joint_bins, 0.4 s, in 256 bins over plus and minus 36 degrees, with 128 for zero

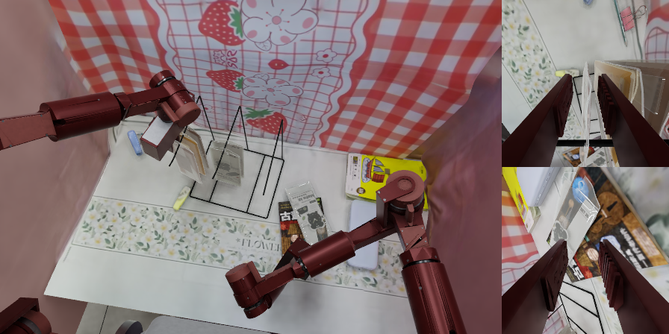R joints -3 101 -17 -109 56 117 -121, 327 -145 77, 60 -34 -72, -63 35 -69, 25. L joints 140 -84 -126 -79 -133 62 -115, 528 232 246, 5 14 -99, 94 -34 0, 22. Camera 85 -44 1146, 41 6 -91, 14 -99 0

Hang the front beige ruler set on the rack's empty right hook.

128 128 128 128 128 128 128 67 129 128 129 127 128 126 128 59
